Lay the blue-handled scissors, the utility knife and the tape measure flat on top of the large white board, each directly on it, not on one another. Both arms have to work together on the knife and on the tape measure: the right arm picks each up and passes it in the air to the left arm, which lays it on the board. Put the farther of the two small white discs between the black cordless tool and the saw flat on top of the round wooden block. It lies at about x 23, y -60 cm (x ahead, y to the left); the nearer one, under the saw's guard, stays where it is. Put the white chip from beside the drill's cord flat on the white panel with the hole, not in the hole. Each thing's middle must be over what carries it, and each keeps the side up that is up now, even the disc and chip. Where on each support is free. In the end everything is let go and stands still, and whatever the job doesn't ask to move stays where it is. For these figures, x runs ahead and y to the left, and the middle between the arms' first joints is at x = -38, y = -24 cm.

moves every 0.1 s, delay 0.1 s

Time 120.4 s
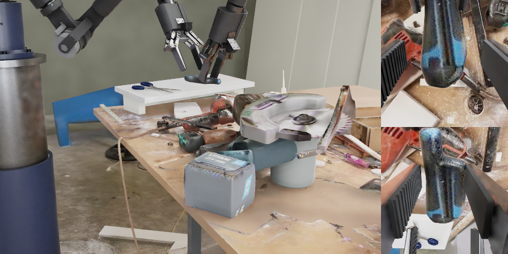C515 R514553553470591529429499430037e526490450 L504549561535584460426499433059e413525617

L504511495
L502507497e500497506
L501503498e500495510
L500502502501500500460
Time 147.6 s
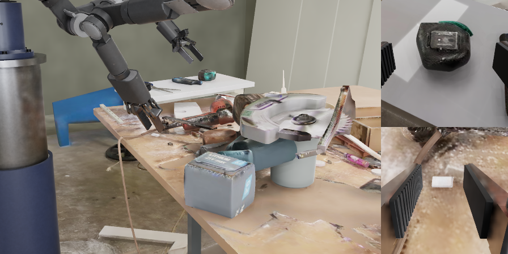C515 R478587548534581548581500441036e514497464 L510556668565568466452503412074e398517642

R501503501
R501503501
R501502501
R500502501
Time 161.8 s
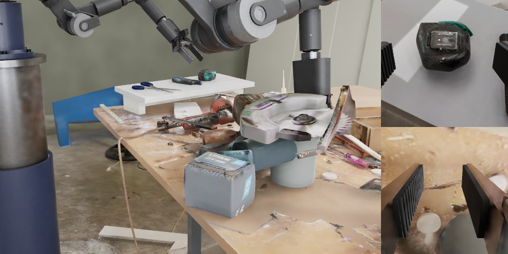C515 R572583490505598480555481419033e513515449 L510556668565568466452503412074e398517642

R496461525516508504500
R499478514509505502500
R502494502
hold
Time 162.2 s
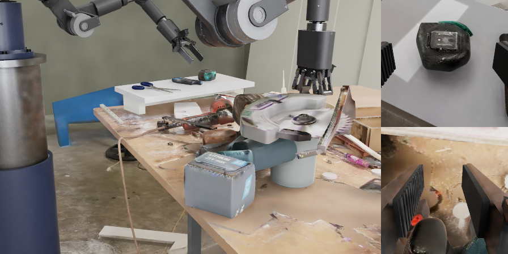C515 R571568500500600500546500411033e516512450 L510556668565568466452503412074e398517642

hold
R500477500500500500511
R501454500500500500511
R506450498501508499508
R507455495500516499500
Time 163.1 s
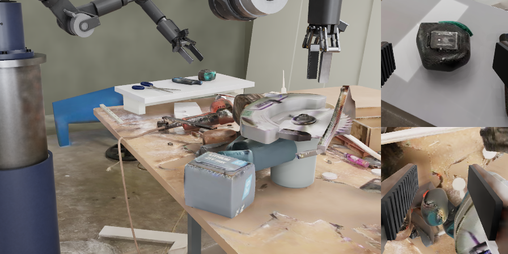C515 R573544495498600499522500403042e521501453 L510556668565568466452503412074e398517642

R509479482500517503500
R510481478500517503500
R509486482501512502500
R506492486501508502500
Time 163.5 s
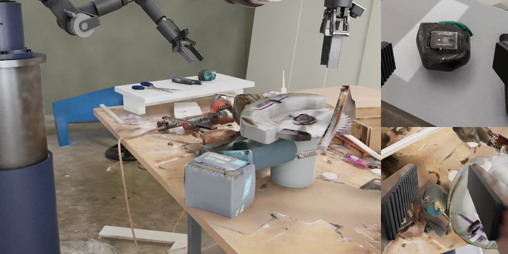C515 R577535487494600500494500400042e525494452 L510556668565568466452503412074e398517642

R505495487500507502500
R505494488500506502500
R505494488500506502500
R504495491500505501500
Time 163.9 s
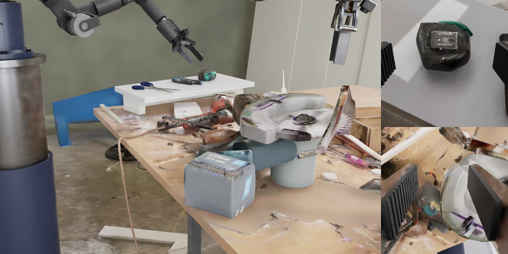C515 R579533482491600501484500401042e527492449 L510556668565568466452503412074e398517642

R504496491501504501500
R505497488501505501500
R505497487500506501500
R505496487500506502500
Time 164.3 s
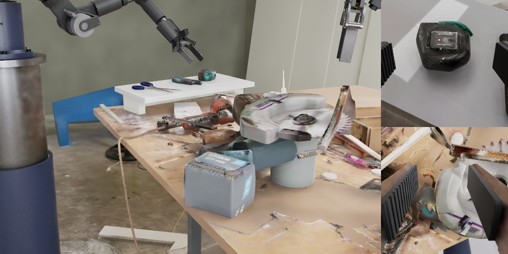C515 R580531478489599503477500403042e529490447 L510556668565568466452503412074e398517642

R506496487501505502500
R506496487501505502500
R504497489500505501500
R504497489500504501500
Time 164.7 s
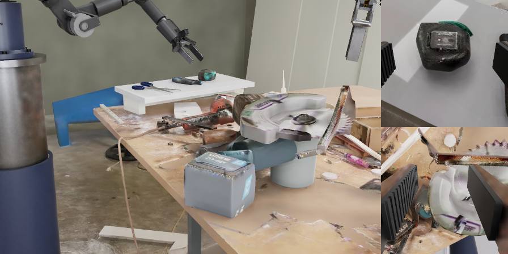C515 R582530472486599504469500405042e531488444 L510556668565568466452503412074e398517642

R505498488501504501500
R505497487501505501500
R505497486501505502500
R505497487501504502500
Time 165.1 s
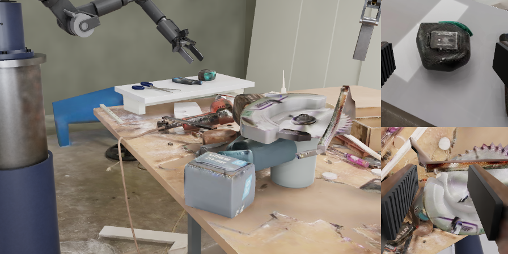C515 R584529467485599506463500407042e532487441 L510556668565568466452503412074e398517642

R505497487500504501500
R505498486500505501500
R505498487501505502500
R505498487501504502500
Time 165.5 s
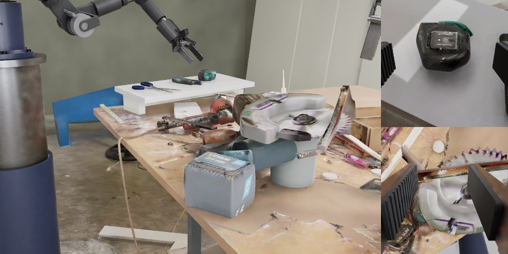C515 R586528462483598508457500410042e534485438 L510556668565568466452503412074e398517642

R506498486501504501500
R506498486501504501500
R504498487501504501500
R504498489501503501500
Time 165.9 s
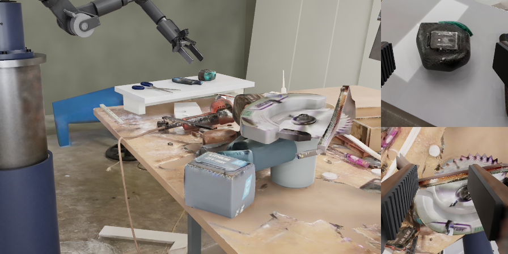C515 R588527456481598510452500412042e535482435 L510556668565568466452503412074e398517642

R504499490500503501500
R504499491
R503499492501502501500
R502498492
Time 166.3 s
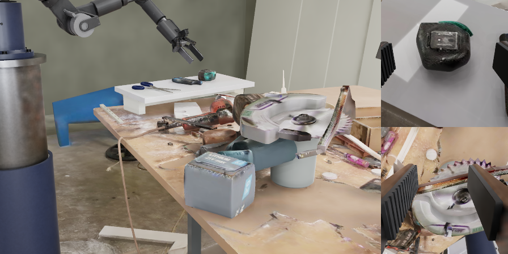C515 R590527453480597511448500414042e536481432 L510556668565568466452503412074e398517642

R503499493500502501500
R503499494
R501499496501501500500
R501499496501502500500
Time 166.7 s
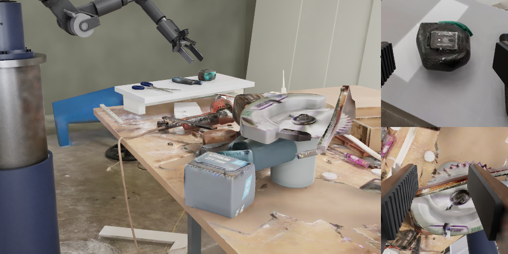C515 R591527450480597512446499416042e537479430 L510556668565568466452503412074e398517642

R502499495
R502500495
R502500496500501501500
R501499497
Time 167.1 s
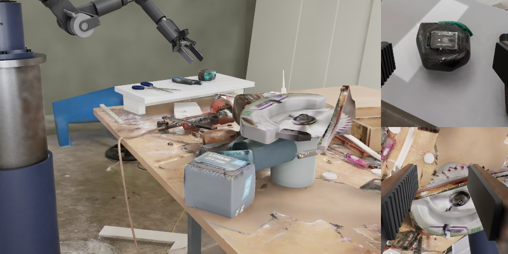C515 R591527448480597513445500416042e537479429 L510556668565568466452503412074e398517642

R501498497
R501499497500501500500
R501500497
R501500497
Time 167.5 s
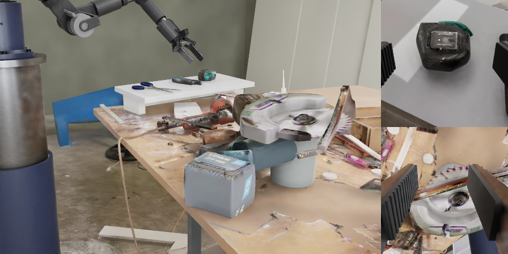C515 R592526447479597513444499417042e537477428 L510556668565568466452503412074e398517642

R501500498501501500500
R501500498
R501500497
R501499497
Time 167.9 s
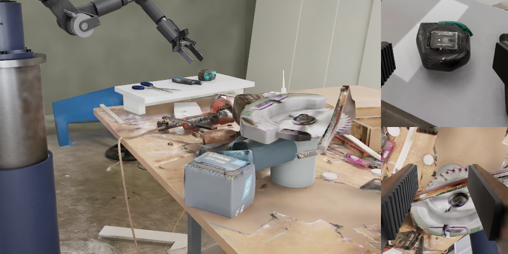C515 R592526446479597514443500418042e538477427 L510556668565568466452503412074e398517642

R501499498500501501500
R501500498
R500499498
R501499497
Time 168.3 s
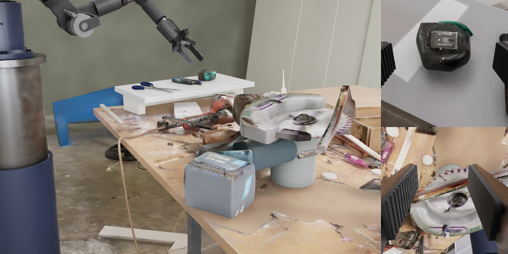C515 R593526445478597514443499418042e538476427 L510556668565568466452503412074e398517642

R501500498
hold
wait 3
R500501500500501500500e500502499
R500506502501501500500e500505497
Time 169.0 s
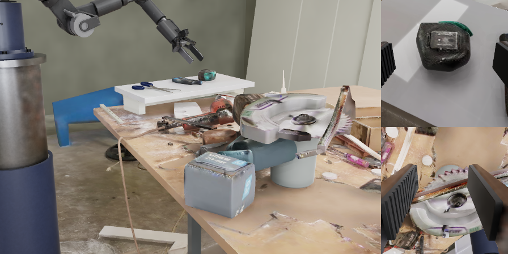C515 R593526445478597515442499418042e538476426 L510556668565568466452503412074e398517642

R501513503502501501500e499509494
R500520503503502501500e499512491
R499525505505503502500e497518488
R498531505505504503500e497520486
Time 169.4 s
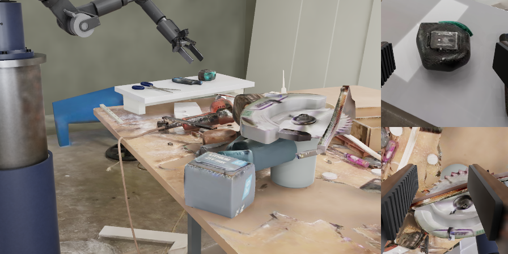C515 R593530447478596519441502419042e538479424 L510556668565568466452503412074e398517642

R496534505505504503500e495523484
R494536506506505503500e494525481
R492538505507507504500e493526479
R491539503508507506500e492524478
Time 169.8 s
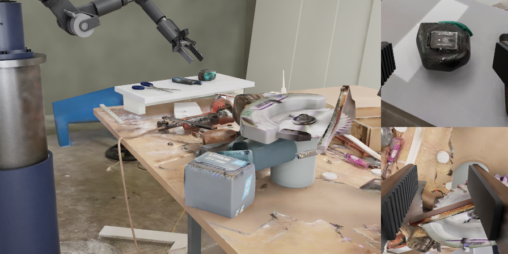C515 R592545451476592532435509425042e535489417 L510556668565568466452503412074e398517642

R490537503508508507500e491522477
R488535502508510507500e489524475
R488533500508511507500e487525473
R488532497508512508500e486523474
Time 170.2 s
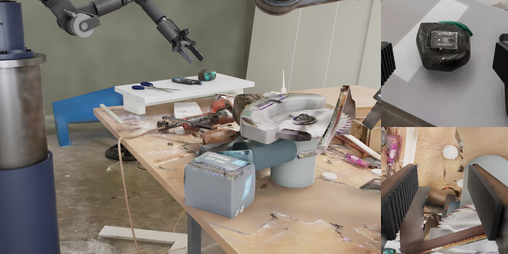C515 R589559455474584548424513436042e532498407 L510556668565568466452503412074e398517642

R488528496508513509500e486520474
R489525494507513509500e486517475
R491523491506512509500e486515476
R493519491506512508500e487513478
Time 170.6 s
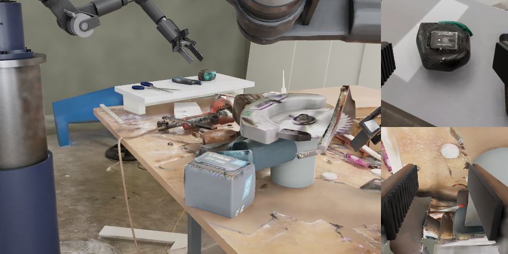C515 R585569455475573563412510453042e526506397 L510556668565568466452503412074e398517642

R495515490506512508500e486513478
R495514488505511507500e487511480
R497511490503510506500e488509482
R496510490502508505500e491506486
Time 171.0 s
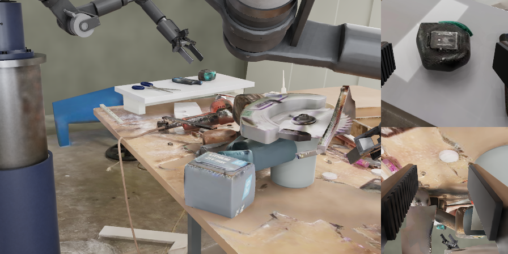C515 R584575451479565574405503470042e521510389 L510556668565568466452503412074e398517642

R498507492502506504500e494504491
R498505495501503503500e497502496
R499501498e499500498
hold
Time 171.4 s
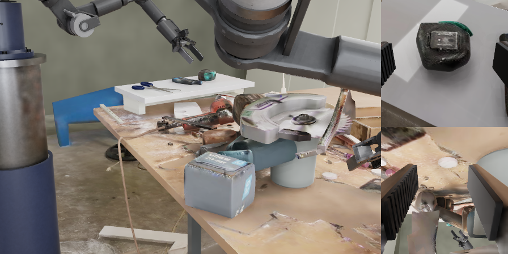C515 R583577449482562576403500477042e519512386 L510556668565568466452503412074e398517642

hold
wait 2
R495511522501499500500e498509510
R482529562504497501500e494522531
R476531572505495502500e493524537
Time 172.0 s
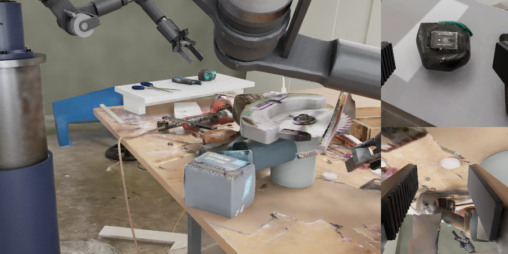C515 R582580455482561577403500477042e519513388 L510556668565568466452503412074e398517642

R484516539502497501500e497512521
R496502511
hold
hold
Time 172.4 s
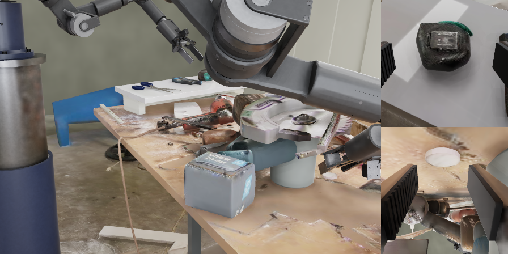C515 R576586470478559578404500473042e517519396 L510556668565568466452503412074e398517642

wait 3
R500500501
R499501501
R499501502
R499501503
R499501503
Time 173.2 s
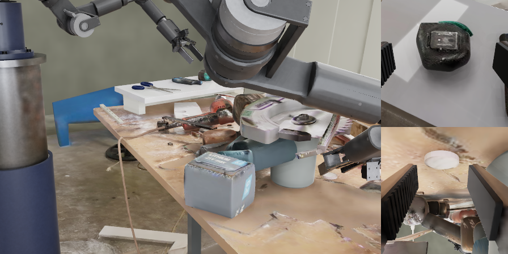C515 R576587470478559578404499473042e517519396 L510556668565568466452503412074e398517642

R499501502
hold
R500501502
R500501503
R500501503
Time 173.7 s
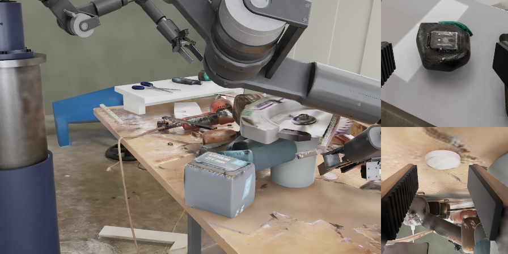C515 R576587471478559578404500473042e517519396 L510556668565568466452503412074e398517642

R499502502
R499501502
hold
R500501501
R500502501
R500503500
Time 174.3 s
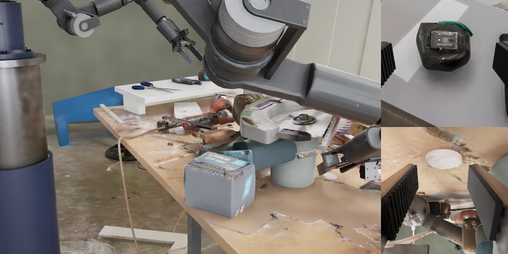C515 R576588471478559578404500474042e516520397 L510556668565568466452503412074e398517642

R500502500
R501501501
R501502501
R500501500
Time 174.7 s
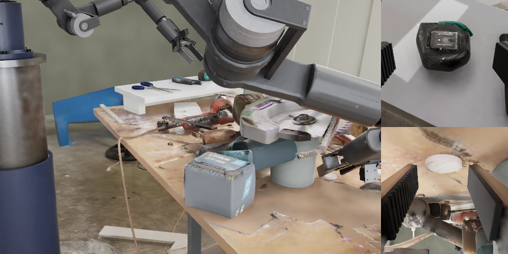C515 R576589471478559578404500474042e517520397 L510556668565568466452503412074e398517642

R500502500
R500503500
R499503500
R500502501
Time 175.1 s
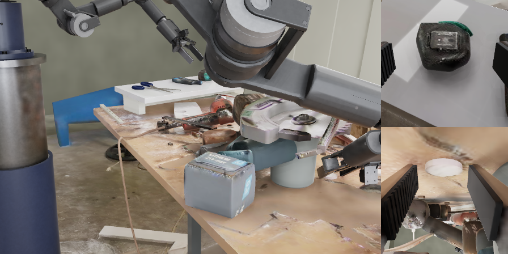C515 R576589471478559578404500474042e517519398 L510556668565568466452503412074e398517642

R500503501
R500500500
R500500500
hold
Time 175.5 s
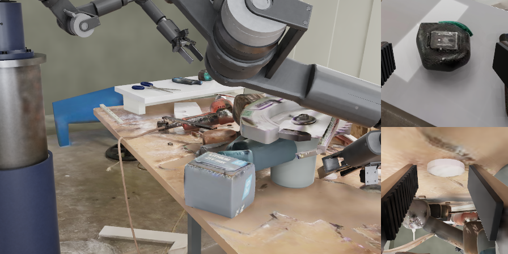C515 R577590472479559578403500474043e517519398 L510556668565568466452503412074e398517642

hold
R498500502
R497499504
R497500502
R499501500
R500501500500500500495
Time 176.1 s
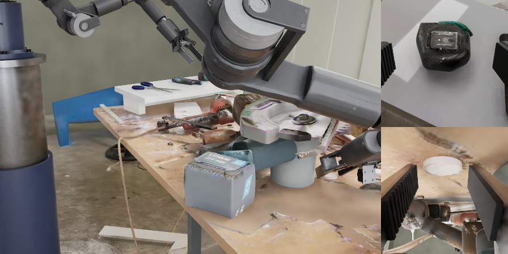C515 R576590472479559578404500474043e516520397 L510556668565568466452503412074e398517642

R500500500500500500495
R500500500500500500490
R500500500500500500490
R500500500500500500490
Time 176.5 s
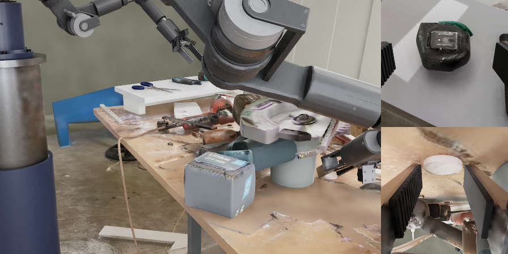C515 R576589473479559578404500474033e516520397 L510556668565568466452503412074e398517642

R500500500500500500490
R500500500500500500490
R500500500500500500495
R500501500500500500495
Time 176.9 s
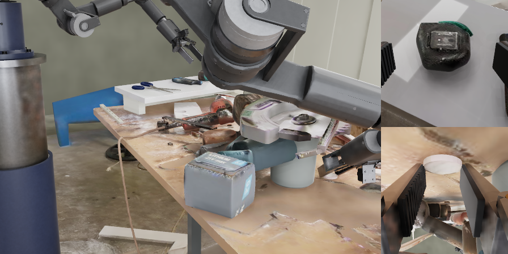C515 R576589473479559578404500474030e516520397 L510556668565568466452503412074e398517642

R501498497500500500495
R502495495500500500505
R503495491
R504496488
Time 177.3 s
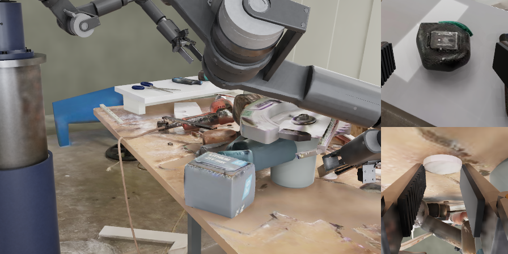C515 R575589472478559578404499473030e516520397 L510556668565568466452503412074e398517642

R504497488
R504496490500501500500
R504497490
R503498491
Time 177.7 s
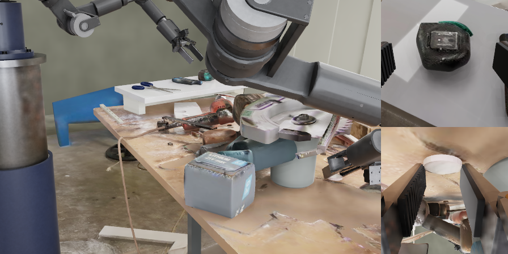C515 R577588467478559578404499474030e517518395 L510556668565568466452503412074e398517642

R503497492500501500500
R503497493e498501494
R502499493
R502498494
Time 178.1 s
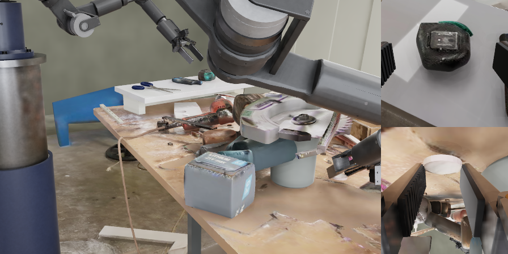C515 R578587464479559578403499474030e518517394 L510556668565568466452503412074e398517642

R502498495500501500500e498501495
R502499496e497501495
R501499496
R501498496
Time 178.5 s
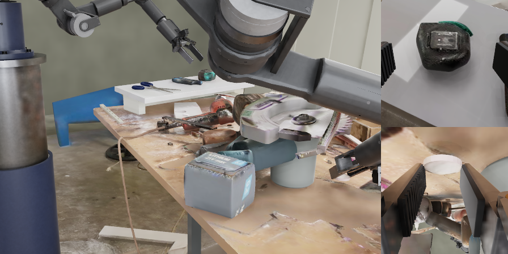C515 R579586462480559578403500475030e518517393 L510556668565568466452503412074e398517642

R501499496
R501499496
R501499497
R501499497500501500500
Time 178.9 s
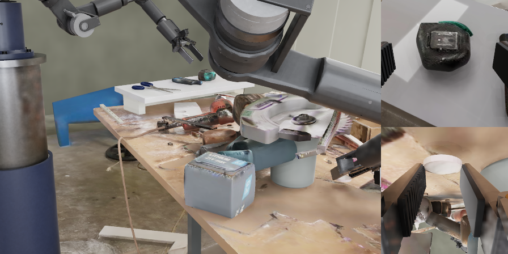C515 R579586460480559578403499475030e518517392 L510556668565568466452503412074e398517642

R501499498
R500500497
R501500497
R501500498
